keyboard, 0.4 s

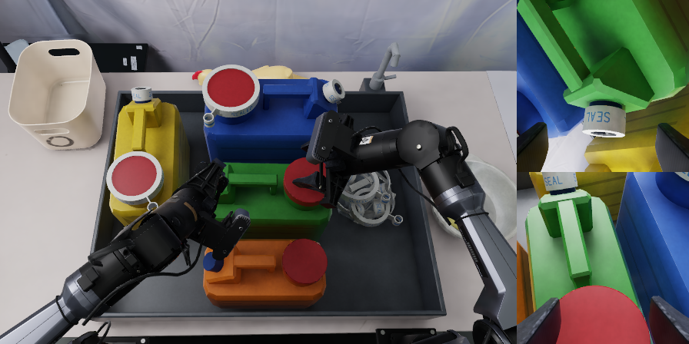R 91 631 310, -64 74 21, 26 -5 96, 62. L -83 638 261, 17 77 62, -55 60 -59, 75. Camera 920, 1 91 42, 100 -1 0

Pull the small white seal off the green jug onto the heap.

R> a34 f9 s3 k1 q6 j1 L> a8 w1 i3 e2 j3
